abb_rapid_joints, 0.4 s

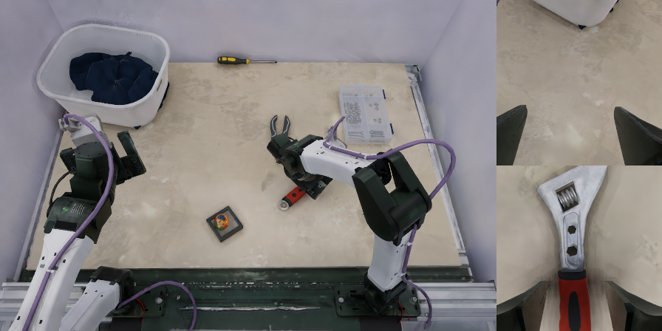R joints 35 108 67 -46 35 83, 313 -169 22, 37 -45 -81, -75 -66 2, 60. L joints -8 44 45 -31 -20 -18, 270 312 217, 86 21 -47, 29 -95 10, 88. Camera -162 15 962, 49 -1 -87, -1 -100 1
T_ROB_R: MoveAbsJ [35.1,107.9,67.3,-46.4,35.4,82.9], vmax, fine, tool0;
T_ROB_R: g_MoveTo 59.5;
T_ROB_L: MoveAbsJ [-8.4,44.1,45.2,-30.6,-19.7,-17.7], vmax, fine, tool0;
T_ROB_L: g_MoveTo 88.0;

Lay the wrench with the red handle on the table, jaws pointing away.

T_ROB_R: MoveAbsJ [35.3,107.9,67.6,-46.6,35.4,83.1], vmax, fine, tool0;
T_ROB_R: g_MoveTo 18.6;
